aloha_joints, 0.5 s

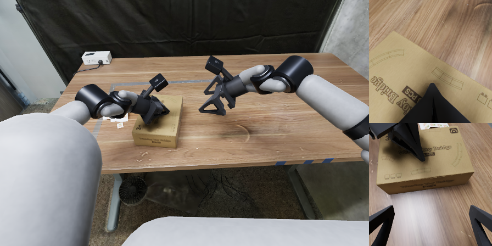R joints -29 41 -31 -121 22 44 -47, 521 5 137, 17 76 -63, 98 -22 1, 88. L joints -13 62 -18 -126 35 34 -33, 527 133 81, 41 -66 -63, -86 -52 -2, 0. Torso joints 640. Base. Camera 68 59 507, 69 2 -72, 2 -100 0
[-0.220, 1.082, -0.311, -2.194, 0.613, 0.593, -0.580, 0.00, -0.508, 0.720, -0.533, -2.113, 0.390, 0.771, -0.825, 0.98, 0.640, 0.000, 0.000, 0.000]

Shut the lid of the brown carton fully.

[-0.229, 1.130, -0.278, -2.204, 0.679, 0.622, -0.584, 0.00, -0.508, 0.720, -0.533, -2.119, 0.395, 0.771, -0.836, 1.00, 0.640, 0.000, 0.000, 0.000]
